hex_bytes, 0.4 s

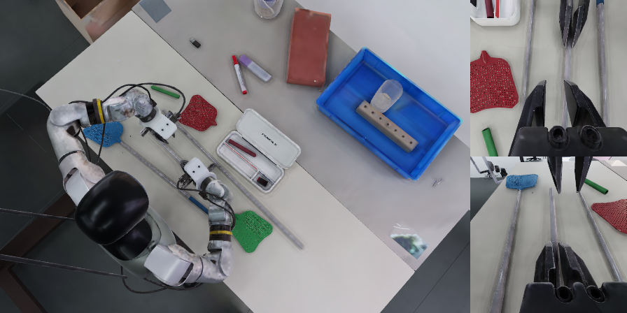R -142 1410 332, -64 45 62, 70 2 71, 7. L -183 1366 399, 41 85 -34, -64 1 -77, 21. Camera 1431, 1 97 25, 100 -1 0

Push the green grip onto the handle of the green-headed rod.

800800800800800800FFB6676A07168CD6FC728BA4
